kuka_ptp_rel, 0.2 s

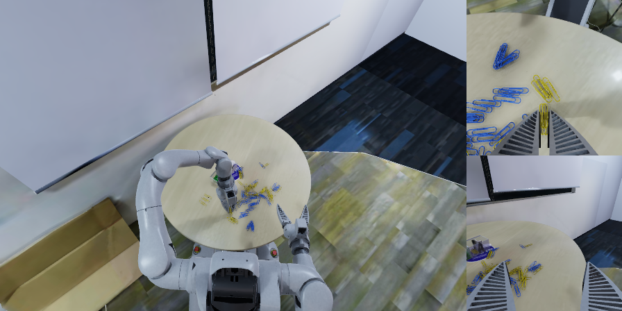R joints -142 5 8 -166 4 -23 8, 363 -256 165, 94 1 -34, 0 -100 -1, 119. L joints -40 17 140 -88 -30 -24 -53, 393 34 28, -27 -10 -96, -35 94 0, 12. Camera -142 0 1317, 56 2 -83, 4 -100 0

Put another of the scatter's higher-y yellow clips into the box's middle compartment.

L: PTP_REL {A1 0.42, A2 0.03, A3 0.13, A4 0.20, A5 -0.36, A6 0.72, A7 0.29}
L: GRIP(18.0)
